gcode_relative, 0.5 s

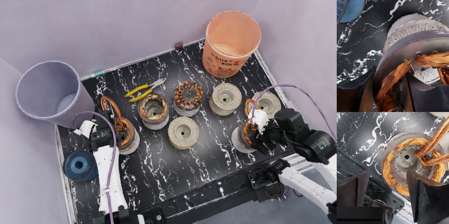R 164 -231 210, 42 35 -84, 63 -78 -1, 57. L 337 308 148, 23 30 -93, 75 -66 -3, 35. Camera 122 145 1045, 29 -11 -95, -33 -94 0

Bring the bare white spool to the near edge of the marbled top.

T1 G91 G1 X9.4 Y12.6 Z0.3 A-0.4 B-2.7 C0.7 S57.0
T2 G91 G1 X-12.6 Y9.8 Z6.1 A0.1 B0.3 C-2.0 S0.0
